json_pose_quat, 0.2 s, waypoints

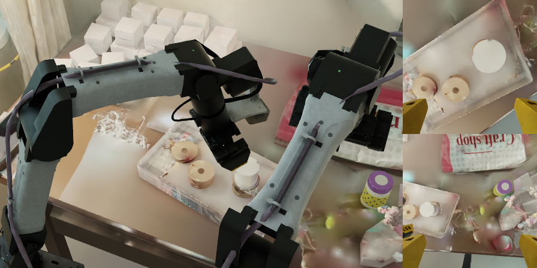R 283 -270 317, 49 2 -87, 0 -100 -2, 94. L 302 -70 165, 20 -17 -97, -70 -71 -2, 86. Camera -385 -273 1052, 60 22 -77, 34 -94 0
{"right": {"position": [0.283, -0.270, 0.317], "rotation": [0.010, -0.968, 0.000, -0.251], "gripper": 0.094}, "left": {"position": [0.302, -0.070, 0.165], "rotation": [0.040, 0.917, -0.377, 0.124], "gripper": 0.086}}

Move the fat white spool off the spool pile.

{"left": {"position": [0.305, -0.092, 0.165], "rotation": [0.057, 0.905, -0.399, 0.134], "gripper": 0.085}}
